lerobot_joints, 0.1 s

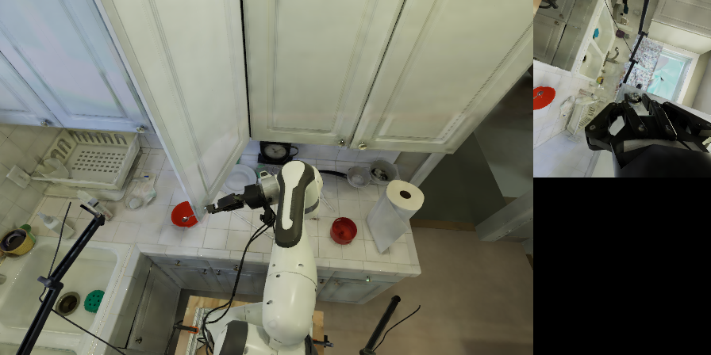R joints 16 -32 -29 -134 55 69 -37, 285 139 519, -33 92 -20, -36 7 93, 32. Camera -102 -74 1291, 56 6 -82, 11 -99 0
{"j1.pos": 16.1, "j2.pos": -32.5, "j3.pos": -29.3, "j4.pos": -133.9, "j5.pos": 55.2, "j6.pos": 69.4, "j7.pos": -36.7, "grip.pos": 38}

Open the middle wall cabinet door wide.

{"j1.pos": 14.9, "j2.pos": -33.6, "j3.pos": -31.0, "j4.pos": -133.9, "j5.pos": 53.5, "j6.pos": 67.2, "j7.pos": -35.7, "grip.pos": 62}
